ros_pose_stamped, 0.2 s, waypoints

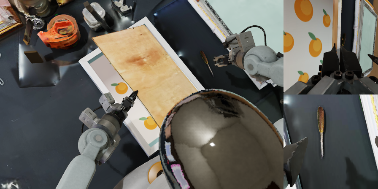R 394 -438 136, 47 -6 -88, -13 -99 0, 77. L 410 -68 183, 42 -72 -54, 9 -57 82, 3. Camera 46 110 1500, 25 -14 -96, -48 -88 0
right_pose: {position: {x: 0.3943, y: -0.4384, z: 0.1359}, orientation: {x: 0.968, y: -0.064, z: 0.243, w: 0.018}}
right_gripper: {position: 0.0769}
left_pose: {position: {x: 0.4104, y: -0.0681, z: 0.1827}, orientation: {x: 0.868, y: 0.138, z: 0.173, w: 0.445}}
left_gripper: {position: 0.0030}

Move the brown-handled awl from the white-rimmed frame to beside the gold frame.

right_pose: {position: {x: 0.3689, y: -0.4401, z: 0.1647}, orientation: {x: 0.968, y: -0.061, z: 0.243, w: 0.012}}
right_gripper: {position: 0.0918}
left_pose: {position: {x: 0.4169, y: -0.0666, z: 0.1805}, orientation: {x: 0.868, y: 0.139, z: 0.173, w: 0.443}}
left_gripper: {position: 0.0000}
